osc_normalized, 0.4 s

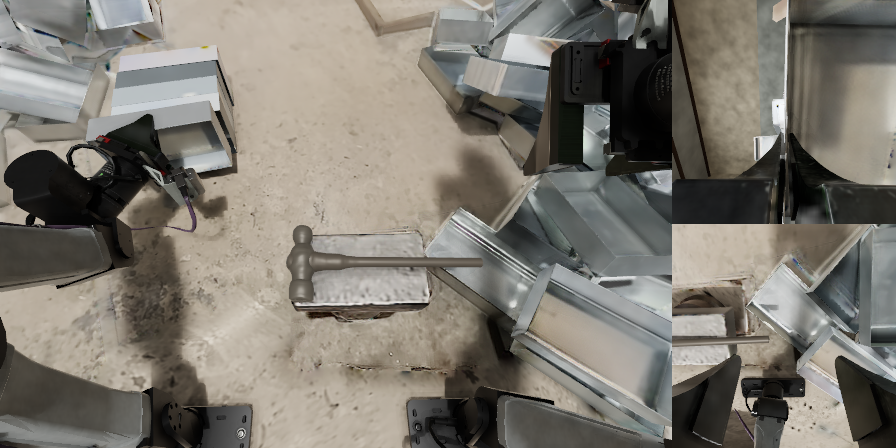R 273 -266 302, 45 -1 -89, -2 -100 0, 87. L 462 297 170, 91 -42 -1, -1 -1 -100, 3. Camera 78 1 559, 44 -3 -90, -2 -100 2

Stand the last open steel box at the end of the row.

[0.000, 0.000, 0.000, 0.000, 0.000, 0.000, -1.00, 0.049, 0.014, -0.154, -0.006, 0.004, 0.004, 1.00]
